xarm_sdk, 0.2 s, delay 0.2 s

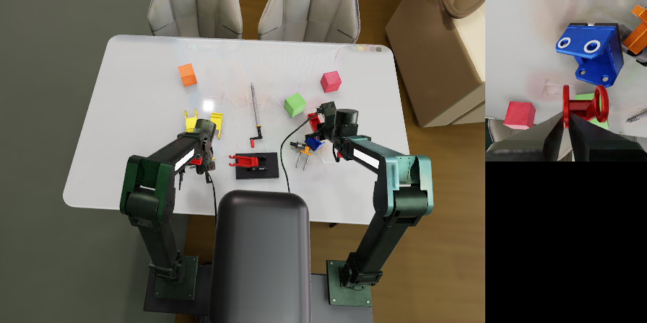R 501 -219 86, 65 12 -75, -24 97 -6, 5. L 359 193 54, 10 1 -99, -97 -21 -10, 10. Camera 46 49 949, 34 2 -94, 3 -100 -1
right.set_servo_cartesian([500.9, -219.1, 86.1, -175.5, 40.8, -163.0])
right.set_gripper_position(43)
left.set_servo_cartesian([359.0, 192.5, 53.6, -174.0, -0.8, -78.0])
left.set_gripper_position(91)

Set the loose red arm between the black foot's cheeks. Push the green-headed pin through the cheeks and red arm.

right.set_servo_cartesian([505.2, -218.4, 91.7, -175.4, 42.2, -162.6])
right.set_gripper_position(0)
left.set_servo_cartesian([360.0, 191.6, 55.7, -174.0, -1.0, -78.0])
left.set_gripper_position(0)
